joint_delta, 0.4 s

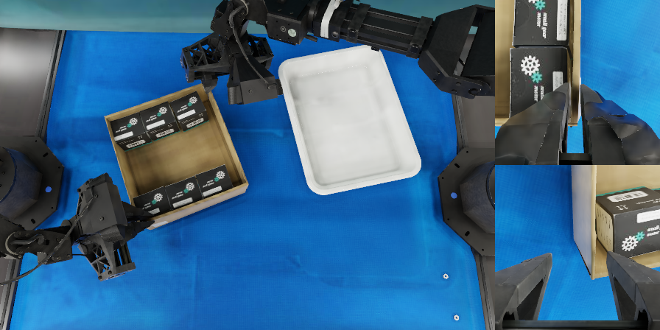R joints -25 38 -26 13 69 -140, 194 64 89, -11 25 -96, -35 90 27, 40. L joints -34 -12 59 65 36 -108, -61 175 76, 25 -60 -76, -93 -37 -1, 6. Camera -137 -4 687, 28 1 -96, 3 -100 -1

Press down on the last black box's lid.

R508524496500479505499 L500500500500500500495
